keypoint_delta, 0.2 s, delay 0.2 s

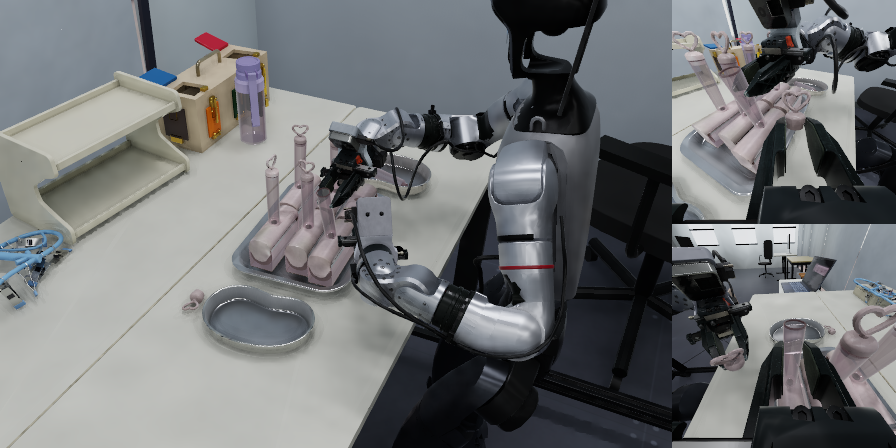R -11 596 892, -46 21 -86, -88 3 47, 20. L 51 616 853, -8 15 99, 100 0 8, 20. Camera 735, 0 58 81, 100 0 0

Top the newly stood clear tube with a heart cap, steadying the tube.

R507517509488471502508469491 L475458505489483502512481504
